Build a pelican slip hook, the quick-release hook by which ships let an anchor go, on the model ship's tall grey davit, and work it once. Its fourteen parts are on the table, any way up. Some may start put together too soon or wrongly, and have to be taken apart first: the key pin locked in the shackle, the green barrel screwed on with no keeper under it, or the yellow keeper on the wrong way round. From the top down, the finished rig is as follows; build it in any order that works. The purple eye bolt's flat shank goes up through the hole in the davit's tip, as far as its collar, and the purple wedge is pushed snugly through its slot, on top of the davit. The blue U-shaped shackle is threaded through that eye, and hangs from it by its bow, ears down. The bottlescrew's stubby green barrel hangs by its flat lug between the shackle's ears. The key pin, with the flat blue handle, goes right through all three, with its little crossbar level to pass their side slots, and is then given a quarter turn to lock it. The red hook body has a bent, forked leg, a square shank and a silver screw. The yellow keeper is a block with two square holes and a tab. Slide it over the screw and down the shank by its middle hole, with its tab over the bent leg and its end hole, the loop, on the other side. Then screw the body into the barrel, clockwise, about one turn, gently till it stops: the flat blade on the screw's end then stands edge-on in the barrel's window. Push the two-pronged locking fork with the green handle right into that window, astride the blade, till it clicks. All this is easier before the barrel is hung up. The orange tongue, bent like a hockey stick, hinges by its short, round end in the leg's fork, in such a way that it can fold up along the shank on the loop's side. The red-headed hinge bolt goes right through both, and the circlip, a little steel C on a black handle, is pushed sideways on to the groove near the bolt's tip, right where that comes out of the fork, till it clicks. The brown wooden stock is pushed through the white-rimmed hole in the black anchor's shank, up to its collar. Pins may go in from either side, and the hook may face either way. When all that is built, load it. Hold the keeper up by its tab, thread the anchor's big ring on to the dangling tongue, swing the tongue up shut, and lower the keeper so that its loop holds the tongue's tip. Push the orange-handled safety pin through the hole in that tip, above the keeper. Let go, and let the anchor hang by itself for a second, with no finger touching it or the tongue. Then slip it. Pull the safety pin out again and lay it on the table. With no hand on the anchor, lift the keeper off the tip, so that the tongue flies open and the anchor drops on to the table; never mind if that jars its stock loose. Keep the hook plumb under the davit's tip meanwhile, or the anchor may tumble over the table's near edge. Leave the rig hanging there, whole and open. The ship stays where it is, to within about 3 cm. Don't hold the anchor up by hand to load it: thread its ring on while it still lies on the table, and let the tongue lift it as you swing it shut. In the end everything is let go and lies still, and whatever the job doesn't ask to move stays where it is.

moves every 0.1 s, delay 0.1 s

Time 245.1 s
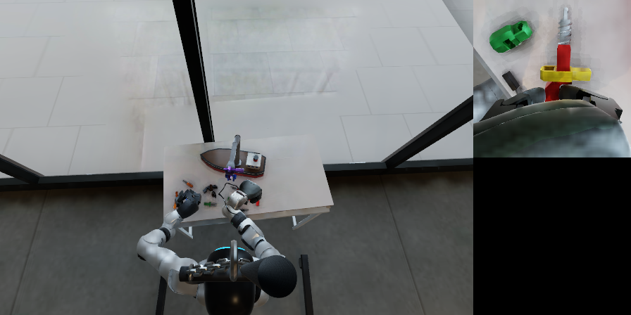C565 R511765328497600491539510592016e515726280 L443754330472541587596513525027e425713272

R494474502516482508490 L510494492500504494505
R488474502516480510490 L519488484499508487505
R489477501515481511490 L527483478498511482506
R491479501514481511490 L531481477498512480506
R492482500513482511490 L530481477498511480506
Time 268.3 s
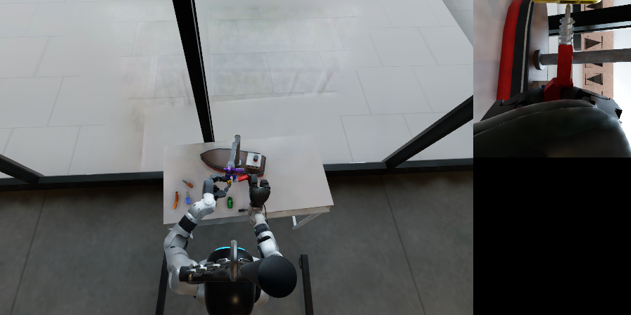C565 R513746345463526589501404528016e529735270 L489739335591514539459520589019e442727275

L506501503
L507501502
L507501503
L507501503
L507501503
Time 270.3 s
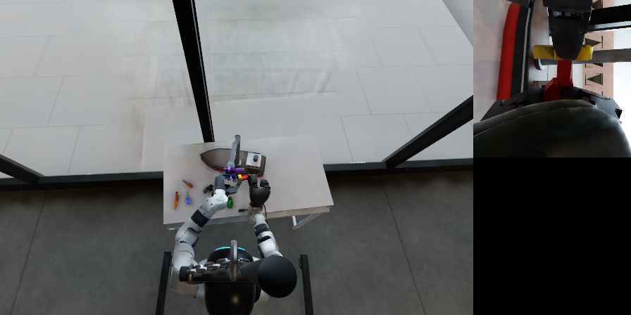C565 R513746345463526589501404529016e529735270 L501741340591514538459521589019e452726281

L507501503
L508500503501501501490
L507500503
L506500502
L505500502
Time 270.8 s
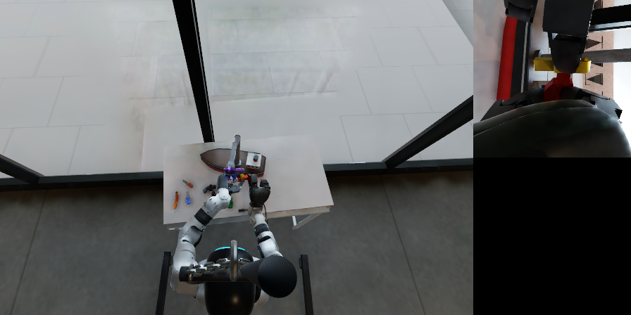C565 R513746345463526589501404529016e529735270 L503741341591514538459520589019e455726282

L504500502
L504500501
L503499501
L502499500
hold
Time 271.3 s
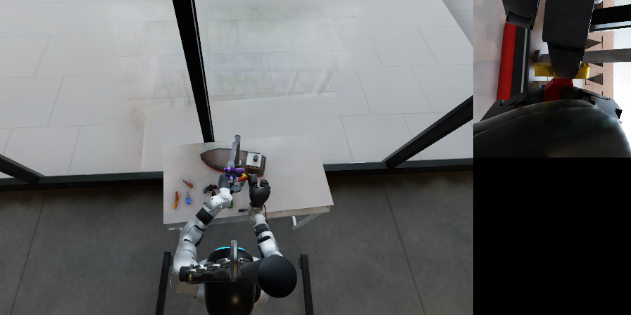C565 R513746345463526589501404529016e529735270 L504742342591514538460520589019e456725282

hold
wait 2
L501499500500500501522
L501499500500500500522
L501499500500500500517
L501500500500501500511
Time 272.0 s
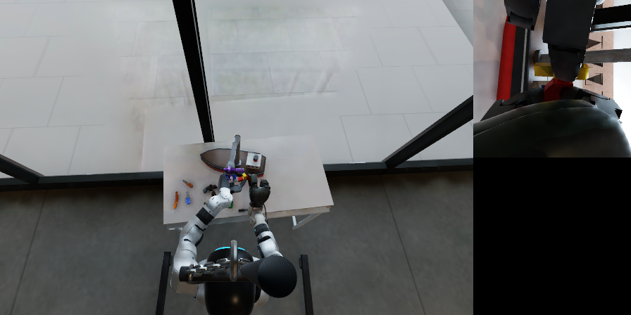C565 R513746345463526589501404528016e529735270 L505741342591515538459519589026e456725282

L500500500500500500508
L501500500500500500507
L500500500500500500506
L499501500500500500505
L486499495500500500505
L473497489500500500505
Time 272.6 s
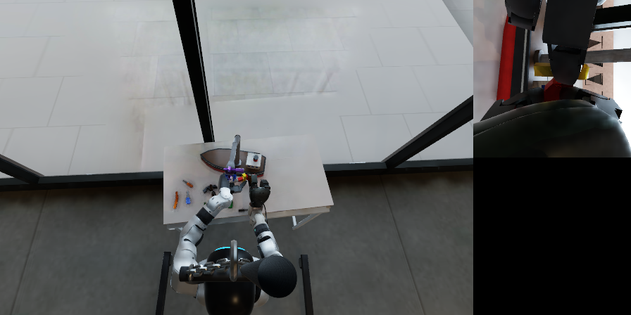C565 R513746345463526589501404528016e529735270 L504741342591515538459519589030e455725282

L465494485
L468492482
L466494485497504503500
L464495488496507507500
L476498493496506506500
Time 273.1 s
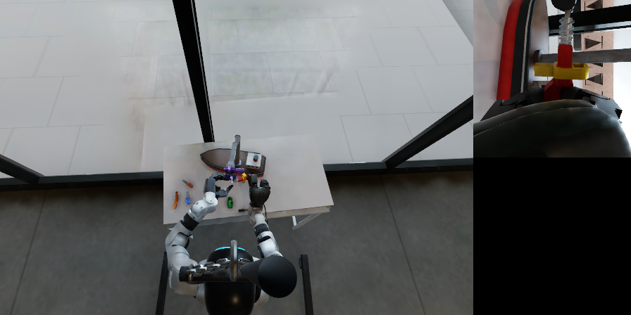C565 R513746345463526589501404528016e529735270 L486740336591522535461518590030e441724277

L482500495495508507500
L479502498494509512500
L473505499493511516500
L472508500492510518500
L473509500492510518496
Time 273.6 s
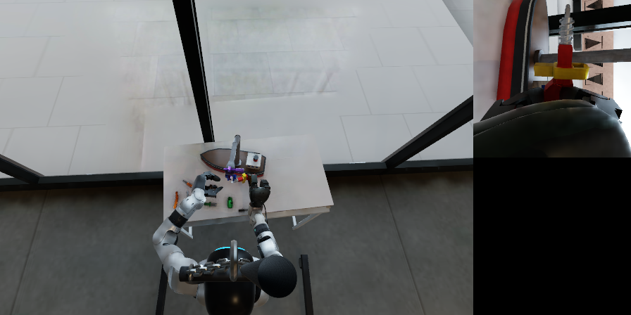C565 R513746345463526589501404528016e529735270 L477740335590540519472519594030e434716279

L473509500492510518500
L471509502493510518500
L471509502493510518500
L471509503493510519500
L471508503494509519500
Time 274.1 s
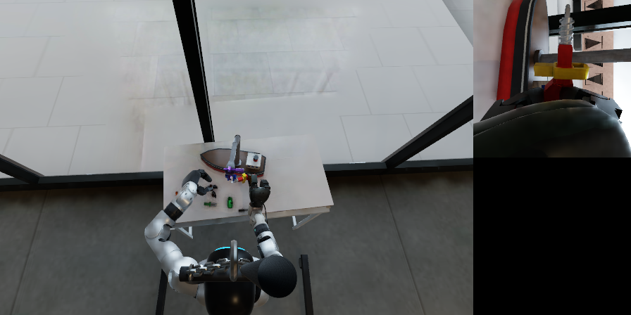C565 R513746345463526589501404528016e529735270 L469742335579561500483522596030e431707282

L471508503494509519500
L470508503494509519500
L471506504494510519500
L470507503494509519500
L470507503494509519494
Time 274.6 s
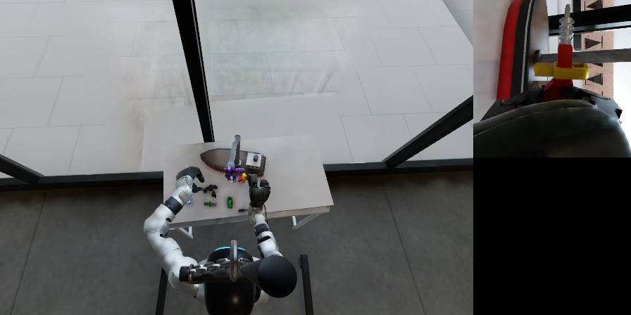C565 R513746345463526589501404528016e529735270 L458746336555581479496528596030e433701286

L472507504494510519494
L472507504495510519500
L472507504495510519500
L472507503495509519500
L473506504495510519500
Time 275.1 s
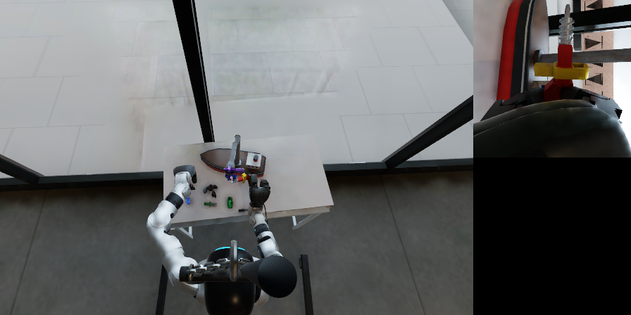C565 R513746345463526589501404528016e529735270 L450749337527589464505536593027e436699289

L471505504495509519500
L472505504495509519500
L470506503495509520500
L469506503495509520500
L469507502496509520500
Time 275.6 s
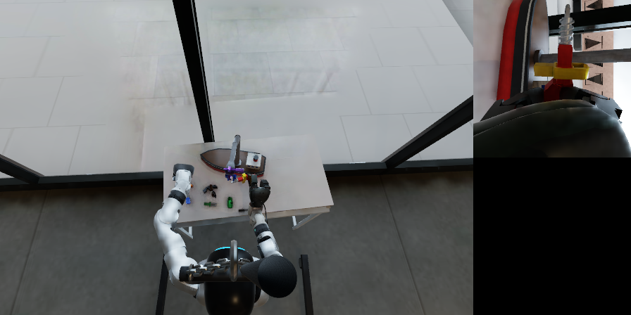C565 R513746345463526589501404528016e529735270 L442753337498589455511545588026e441700291

L472507501496509518500
L475504500498505514500
L481506498498502510500
L483507497500500507500
L486507496500500505500
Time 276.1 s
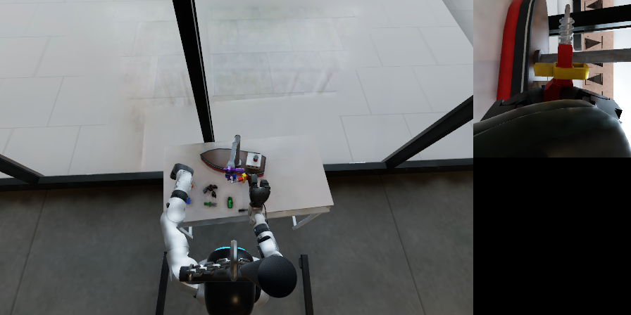C565 R513746345463526589501404528016e529735270 L436757337475584452513552584026e445703292

L486505497500500505500
L487504497500499505500
L487505497500499505500
L486504497501499505500
L487503498501499504500
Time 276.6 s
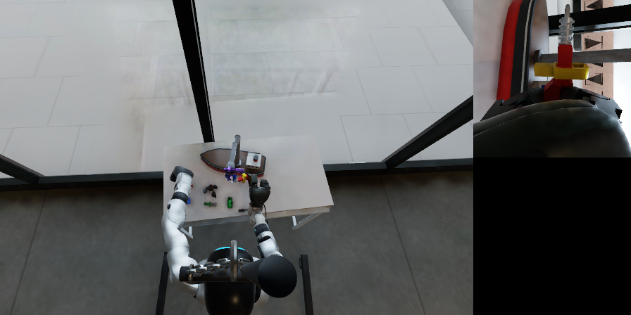C565 R513746345463526589501404528016e529735270 L434760336470582451514554583026e445705292

L489501499501499503500
L490500500501498503500
L491498500501497502500
L491498500501497502500
L491498500501497502500
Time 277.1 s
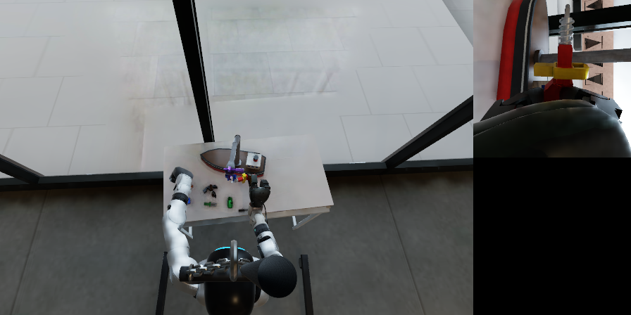C565 R513746345463526589501404528016e529735270 L433762335468581452514554583026e445706292

L491498500501497502500
L493498500
L496499500
L497500500
hold
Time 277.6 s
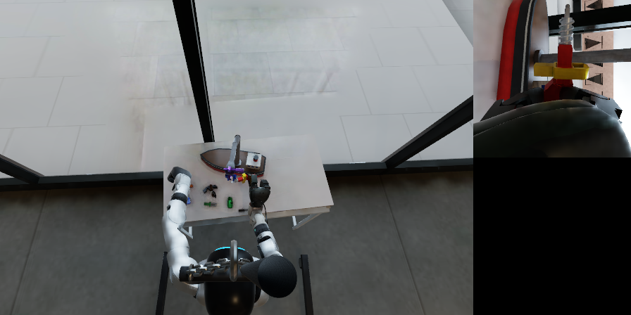C565 R513746345463526589501404528016e529735270 L431761336468581452510554584026e445706291

hold
hold
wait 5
L499507495
L498513492
L498512492
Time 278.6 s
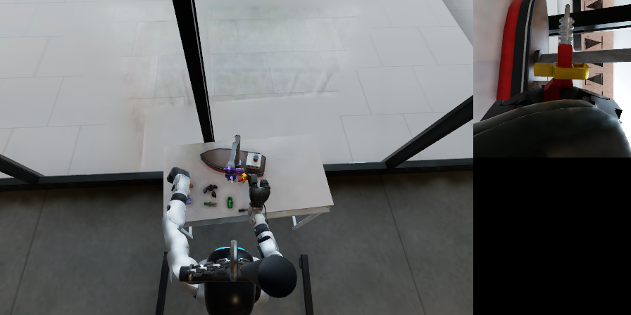C565 R513746345463526589501404528016e529735270 L430762335468581451510554583026e445707291

L499509494
L499508495
L499508495
L497507496500500500500
L499506497
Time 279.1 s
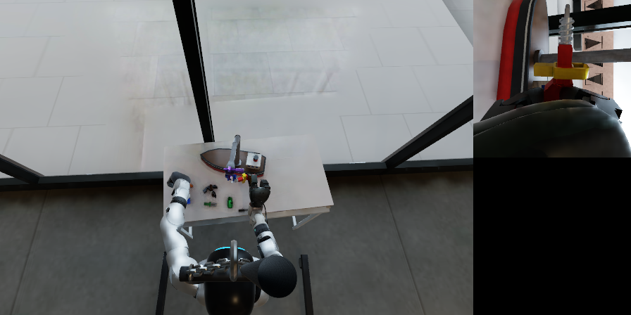C565 R513746345463526589501404528016e529735270 L430767332468581451510554583026e444709290

L499505497
L499504497
L499504498500500500493
L499503499500500500493
L498502500500499500486
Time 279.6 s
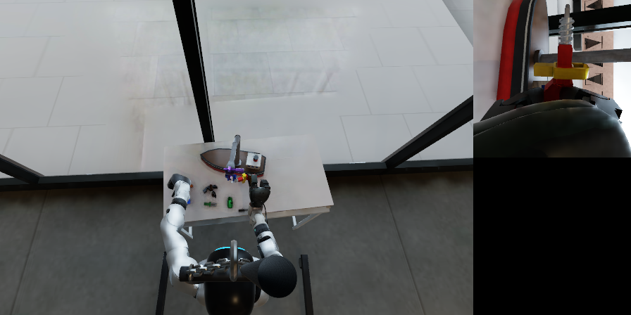C565 R513746345463526589501404528016e529735270 L429769330468581451511554583022e444710289

L499502500500500500489
L499502500500500500484
L499501500500500500489
hold
hold
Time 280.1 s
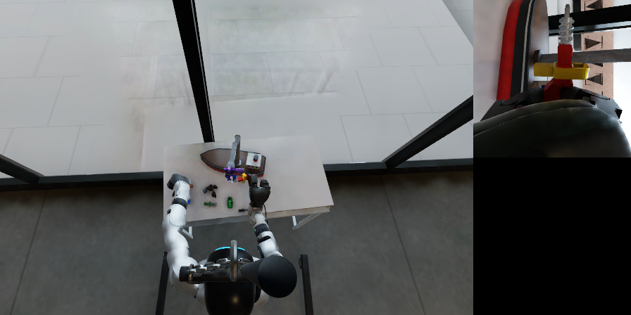C565 R513746345463526589501404528016e529735270 L429770331468581451511554583008e444710289

hold
hold
L500486499
L501471499499501499496
L503472497495508499496
L509483495492517497496
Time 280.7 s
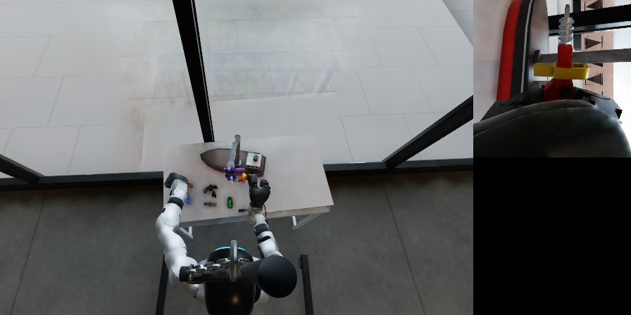C565 R513746345463526589501404528016e529735270 L428764330468581451511555583008e440706289

L509492494490521497496
L508493494490522496496
L508494495490522496496
L507494495491521496496
L506495495491521496496
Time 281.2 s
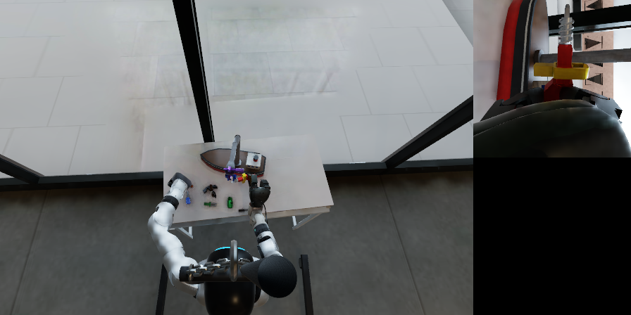C565 R513746345463526589501404528016e529735270 L430761327458575450536565567008e436700288

L504495496491521497496
L504496496491521497496
L503495495491520497496
L505495496491520496496
L505496496491521496496
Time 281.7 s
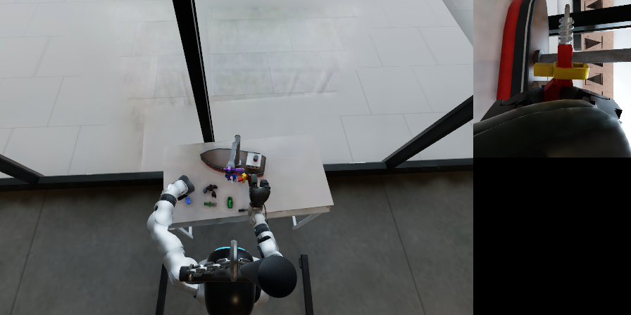C565 R513746345463526589501404528016e529735270 L432760324446570454558571540008e437699289

L505497496491521496496
L502496495491520497496
L503496495491520497496
L503496494491520497496
L501497494491520498496
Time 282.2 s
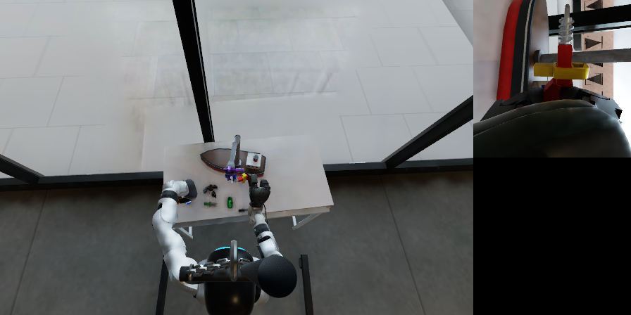C565 R513746345463526589501404528016e529735270 L434759322438568462570571513008e440699291

L502497495491520498496
L501497495491520498496
L499497495491519498496
L499497495491519498496
L499497496491520498496
